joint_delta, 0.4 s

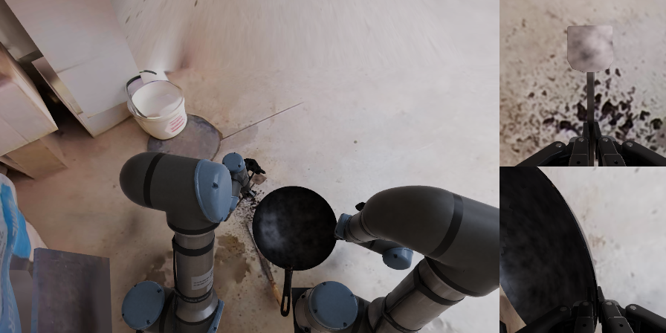R joints -115 -105 -147 -29 125 -19, 268 -353 79, 11 59 -80, -14 -79 -60, 8. L joints -102 -118 -125 -18 86 24, 473 -6 52, 14 -10 -99, -60 -80 0, 8. Camera -116 -47 1144, 56 2 -83, 0 -100 -2

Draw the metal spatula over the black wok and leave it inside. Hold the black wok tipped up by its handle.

R500500500500500500493 L498555461503494478492
